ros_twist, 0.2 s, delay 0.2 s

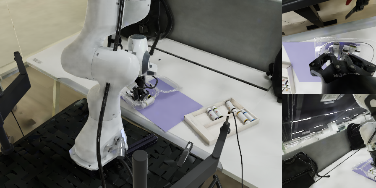R 324 97 20, 0 -1 -100, 23 97 -1, 26. Camera -540 -563 917, 63 47 -62, 60 -80 0

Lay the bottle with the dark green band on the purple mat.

twist: {linear: {x: 0.000, y: 0.000, z: 0.000}, angular: {x: 0.00, y: 0.00, z: 0.00}}
gripper: {position: 0.026}
